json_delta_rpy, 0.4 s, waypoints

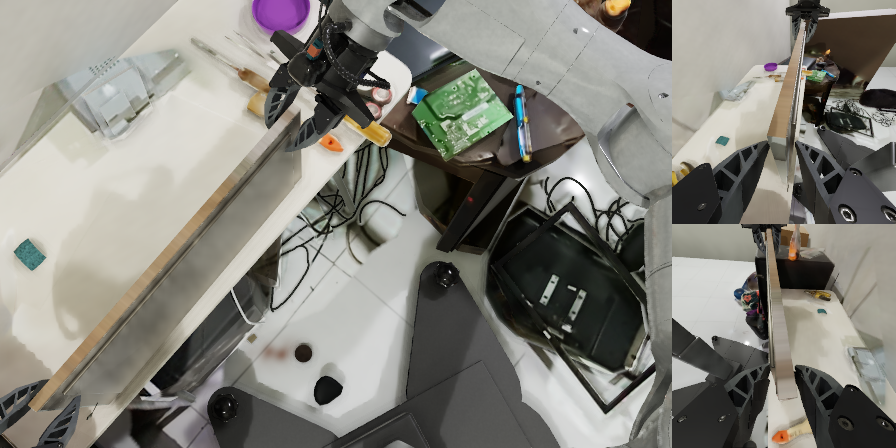R 477 -46 329, -18 70 -69, 95 31 7, 30. L 307 311 322, 48 -65 -60, -83 -55 -7, 30. Camera 163 42 1068, 24 -12 -96, -44 -90 0

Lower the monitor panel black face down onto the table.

{"right": {"position": {"x": 5.0, "y": -1.9, "z": -42.8}, "rotation": {"roll": 14.2, "pitch": 7.0, "yaw": -14.3}, "grip": 0.53}, "left": {"position": {"x": 4.7, "y": -0.6, "z": -38.7}, "rotation": {"roll": -6.8, "pitch": -1.9, "yaw": 16.5}, "grip": 0.55}}
